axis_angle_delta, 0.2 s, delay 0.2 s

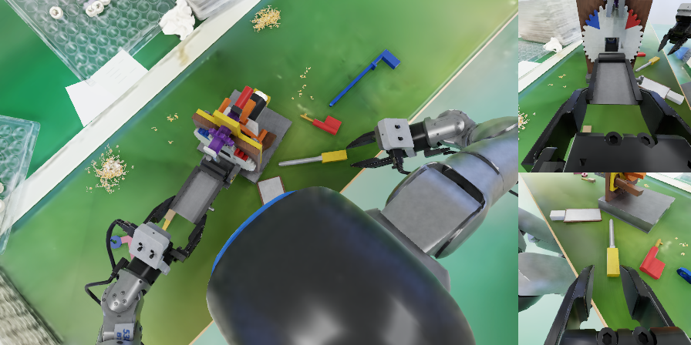R 92 -233 39, 47 72 -51, 83 -56 -2, 31. L 221 57 91, 24 -93 -27, -97 -25 1, 58. Camera 91 14 765, 14 -13 -98, -69 -72 0

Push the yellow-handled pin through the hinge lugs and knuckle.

right position: 0.5 -0.7 -0.5; rotation: 0.01 -0.28 -0.96 1.7; gripper: 3.1
left rotation: -0.84 -0.22 0.51 0.1; gripper: 1.7
